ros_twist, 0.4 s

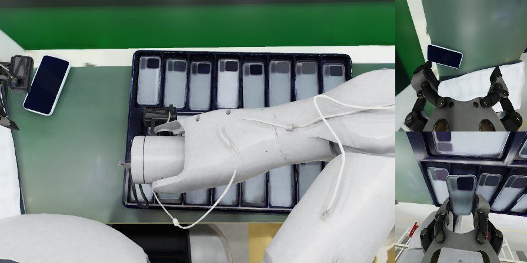R 229 -110 92, 6 8 -99, 3 -100 -8, 52. L 373 216 150, -1 -34 -94, -100 0 1, 119. Camera 151 -196 900, 19 3 -98, 0 -100 -3

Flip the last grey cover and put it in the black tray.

right_twist: {linear: {x: 0.001, y: 0.000, z: -0.008}, angular: {x: -0.16, y: 0.17, z: -0.17}}
right_gripper: {position: 0.041}
left_twist: {linear: {x: 0.001, y: 0.001, z: 0.001}, angular: {x: 0.00, y: 0.00, z: 0.00}}
left_gripper: {position: 0.121}
